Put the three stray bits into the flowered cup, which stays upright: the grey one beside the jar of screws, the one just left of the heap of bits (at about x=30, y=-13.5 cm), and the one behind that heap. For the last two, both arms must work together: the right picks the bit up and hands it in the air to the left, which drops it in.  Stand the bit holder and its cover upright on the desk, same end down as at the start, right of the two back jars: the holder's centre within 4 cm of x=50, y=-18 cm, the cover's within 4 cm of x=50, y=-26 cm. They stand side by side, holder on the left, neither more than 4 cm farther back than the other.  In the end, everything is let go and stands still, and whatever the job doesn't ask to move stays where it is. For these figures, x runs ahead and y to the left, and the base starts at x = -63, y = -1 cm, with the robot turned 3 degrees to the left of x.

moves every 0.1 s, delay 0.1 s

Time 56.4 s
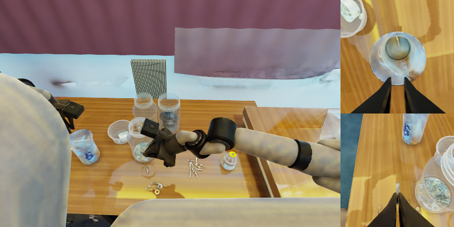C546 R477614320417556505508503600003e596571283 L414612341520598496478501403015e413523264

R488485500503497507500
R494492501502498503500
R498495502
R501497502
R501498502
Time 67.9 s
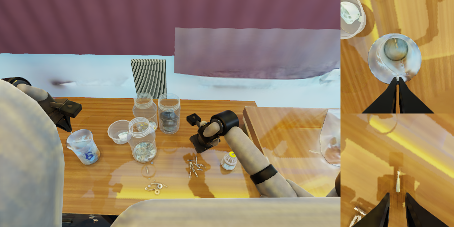C546 R528649349483594530587500549020e573600269 L414610340521598496478500402003e414520264

hold
hold
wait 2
Re511492508
Re517482511
R507498502e516472510
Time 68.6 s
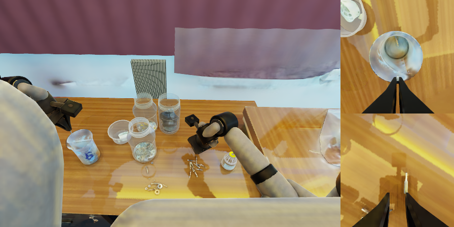C546 R525650347480594528586504550020e575597270 L414610341520598495477500403003e414519265

R509496505501501497500e512466509
R505495503e511461510 L499499498
R503497501e511459510 L500498499
R507499501
R506502500
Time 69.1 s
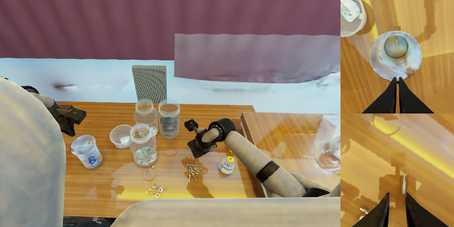C545 R527659352482594529587501549020e579598276 L414620345520598495477499403003e414527272

R502506500 L500505501
R500508498 L499508499
R501506499 L500506499
R501503500 L500502500
hold
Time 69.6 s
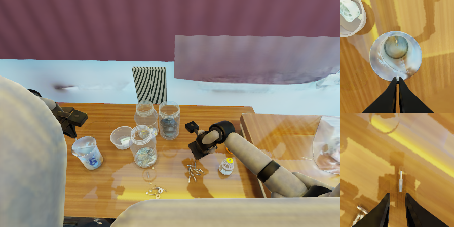C546 R529662349482594529587501550020e582597275 L415623340520598495479500402003e416528268

hold
hold
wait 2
R500501501 L501505500
R500502502 L503511500
R500502502 L504514499
